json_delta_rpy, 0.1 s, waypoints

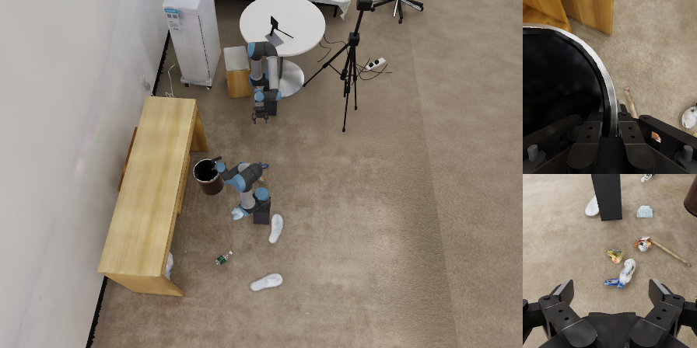R 63 -102 458, -11 71 -70, 99 3 -12, 85. L 391 333 419, 22 -45 -86, -89 -46 2, 8. Camera -81 1750 3136, 3 -45 -89, -100 -7 0

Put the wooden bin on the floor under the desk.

{"right": {"position": {"x": 0.2, "y": -0.2, "z": 0.0}, "rotation": {"roll": -0.2, "pitch": -0.3, "yaw": 0.1}}, "left": {"position": {"x": 39.6, "y": 70.5, "z": 16.5}, "rotation": {"roll": -1.3, "pitch": -2.4, "yaw": 7.5}, "grip": 0.00}}
